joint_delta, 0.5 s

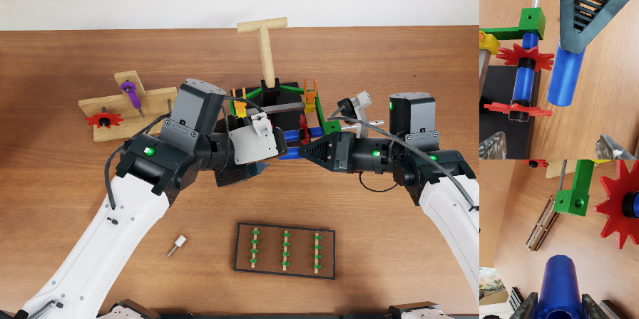R joints 6 80 56 -28 -55 21, 308 -72 214, 26 86 -45, 25 -51 -82, 22. L joints -26 81 74 -45 27 46, 294 17 247, 30 -65 -70, -96 -21 -21, 48. Camera 25 41 881, 37 2 -93, 0 -100 -2

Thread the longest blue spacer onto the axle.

R512490494521490530489 L512522514496578620501
